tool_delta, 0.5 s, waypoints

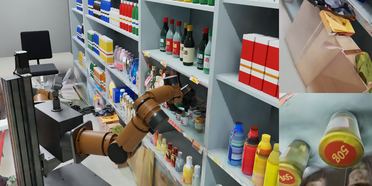R 295 789 1851, 41 90 -13, -69 22 -69, 72, tips -96 -68 154, -118 -143 154, -94 -163 152, -37 -90 43, -19 -109 35. L -472 1172 2530, 58 60 55, 45 -80 40, 151, tips -94 46 167, -183 208 115, -160 232 111, -37 91 43, -19 109 35. Base. Head -30 19. Camera 893, 0 34 94, 100 0 0

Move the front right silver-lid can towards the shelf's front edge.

R489505520500500500499t501499500i500500500m500500500r500500499l500500499 L500500500t500500500i500500501m500500500r500500499l500500500 B500500500
